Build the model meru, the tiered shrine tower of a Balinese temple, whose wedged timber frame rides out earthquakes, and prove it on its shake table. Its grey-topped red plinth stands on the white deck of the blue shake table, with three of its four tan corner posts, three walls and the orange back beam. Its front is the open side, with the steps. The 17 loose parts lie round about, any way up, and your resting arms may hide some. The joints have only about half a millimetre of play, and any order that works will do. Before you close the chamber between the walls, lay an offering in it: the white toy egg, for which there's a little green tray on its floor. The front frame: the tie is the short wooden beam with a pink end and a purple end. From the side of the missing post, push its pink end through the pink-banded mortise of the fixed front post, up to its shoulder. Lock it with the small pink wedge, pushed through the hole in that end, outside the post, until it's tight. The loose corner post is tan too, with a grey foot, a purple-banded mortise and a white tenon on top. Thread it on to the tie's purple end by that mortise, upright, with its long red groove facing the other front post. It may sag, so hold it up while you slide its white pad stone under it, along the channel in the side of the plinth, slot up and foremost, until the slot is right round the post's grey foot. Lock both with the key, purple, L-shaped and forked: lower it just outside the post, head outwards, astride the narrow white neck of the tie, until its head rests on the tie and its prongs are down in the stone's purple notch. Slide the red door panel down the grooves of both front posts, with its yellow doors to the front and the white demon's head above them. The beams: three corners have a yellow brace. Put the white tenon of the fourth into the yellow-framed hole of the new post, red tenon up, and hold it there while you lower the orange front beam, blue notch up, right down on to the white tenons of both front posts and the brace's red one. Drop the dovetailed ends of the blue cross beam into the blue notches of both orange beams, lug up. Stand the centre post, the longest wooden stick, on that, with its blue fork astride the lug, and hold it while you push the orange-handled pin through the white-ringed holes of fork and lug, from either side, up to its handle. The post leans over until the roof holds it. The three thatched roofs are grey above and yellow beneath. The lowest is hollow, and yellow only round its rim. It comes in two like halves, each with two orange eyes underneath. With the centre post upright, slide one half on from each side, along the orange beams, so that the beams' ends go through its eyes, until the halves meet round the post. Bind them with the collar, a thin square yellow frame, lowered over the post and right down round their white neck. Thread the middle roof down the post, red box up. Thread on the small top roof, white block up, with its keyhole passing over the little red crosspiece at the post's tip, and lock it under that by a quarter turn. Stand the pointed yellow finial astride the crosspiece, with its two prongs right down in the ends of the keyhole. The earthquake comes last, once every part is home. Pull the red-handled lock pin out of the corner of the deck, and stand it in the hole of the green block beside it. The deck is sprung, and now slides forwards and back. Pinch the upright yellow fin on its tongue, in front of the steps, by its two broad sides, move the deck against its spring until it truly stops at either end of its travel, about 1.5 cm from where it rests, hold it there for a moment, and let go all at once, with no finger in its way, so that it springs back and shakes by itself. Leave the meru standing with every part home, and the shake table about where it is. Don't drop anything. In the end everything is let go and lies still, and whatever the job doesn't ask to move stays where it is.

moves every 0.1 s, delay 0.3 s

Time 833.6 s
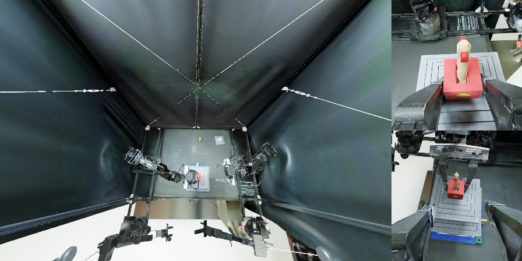C565 R531693263415551491488497599061 L509730260586550497498498400042

L500503501
L500503501
L500503500
L500502501
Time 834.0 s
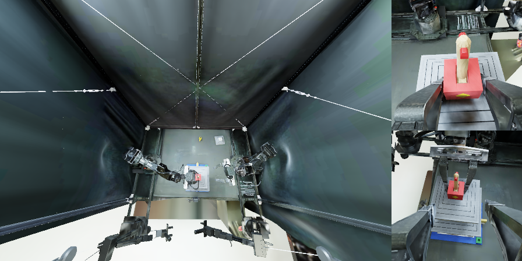C565 R531693263415551491488497599061 L509731260586551498498498400042

L500503500
L499502500
L499502500
L500502501
L500502501
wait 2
R494511511496508495500 L500501500501500501519
R487522523493516491500 L500500500501500500519
R479537536490526487500 L501500499500500500514
R475546542489531485500 L501499499
R476552546489534484500 L499499499
R478554548489535485500 L498499499
